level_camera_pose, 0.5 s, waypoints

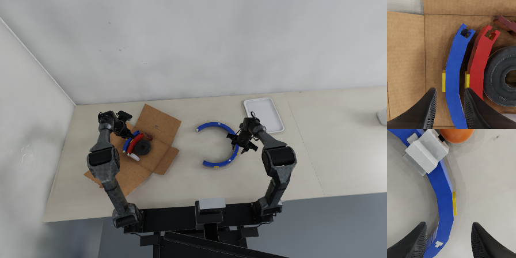R 243 994 427, -9 98 -15, 88 1 -48, 45. L -378 985 510, 7 99 12, 88 0 -48, 28. Camera 1070, 0 87 49, 100 0 0
R561749357491598485588501452045 L405746377507599512588500452028

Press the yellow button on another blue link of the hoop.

R560750358492598484589501455046 L412746379507599512591499458027
